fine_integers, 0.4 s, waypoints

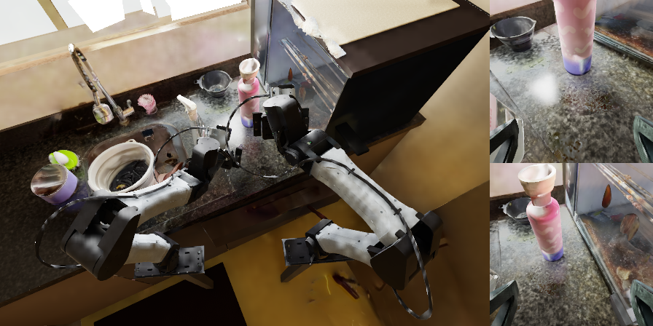R 324 -124 277, 87 -2 -49, -1 -100 3, 98. L 334 34 138, 84 -35 -43, -38 -92 0, 98. Camera -143 -5 833, 50 -2 -87, -8 -100 -2
32402,-12361,27727,26840,111,15693,9820,33388,3353,13785,24441,-4895,15497,9820

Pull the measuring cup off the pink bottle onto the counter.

40005,-8105,29106,25509,-418,17823,9820,39914,-296,12149,21850,-4680,18158,9820
